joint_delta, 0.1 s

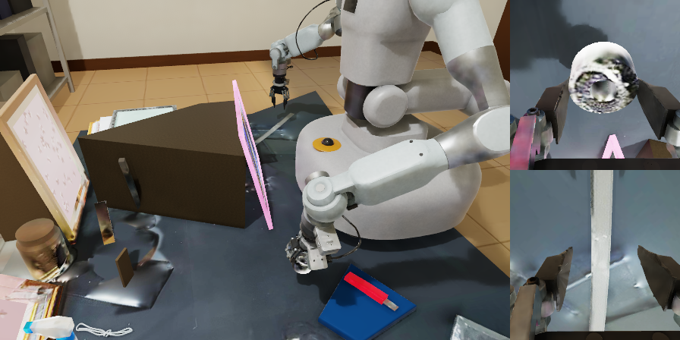R joints -88 44 59 55 144 -7 62, 68 -726 107, -5 -5 -100, -75 66 0, 56. L joints 67 -49 -14 -83 -148 0 -64, 281 309 81, 0 -30 -95, 100 -2 0, 56. Camera 548 946 818, -17 -82 -54, -98 20 0

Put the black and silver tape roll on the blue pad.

R500500500500500500500501 L540524467505479525518460
